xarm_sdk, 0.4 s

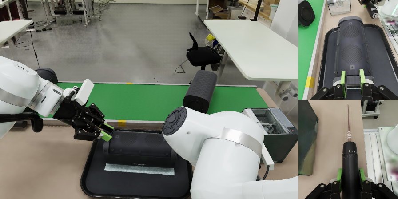R 232 -275 37, 0 -64 -77, -100 0 0, 37. L 368 121 115, -6 -77 -63, -100 8 0, 30. Camera -51 -4 576, 79 -1 -62, 0 -100 1
right.set_servo_cartesian([232.1, -275.1, 36.6, -179.8, -39.7, -90.4])
right.set_gripper_position(363)
left.set_servo_cartesian([367.8, 121.2, 115.0, 179.8, -50.9, -94.5])
left.set_gripper_position(287)

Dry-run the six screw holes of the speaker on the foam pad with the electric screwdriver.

right.set_servo_cartesian([233.6, -274.0, 100.1, -181.0, -36.9, -89.5])
right.set_gripper_position(4)
left.set_servo_cartesian([365.9, 123.1, 108.2, 179.6, -50.3, -94.4])
left.set_gripper_position(288)
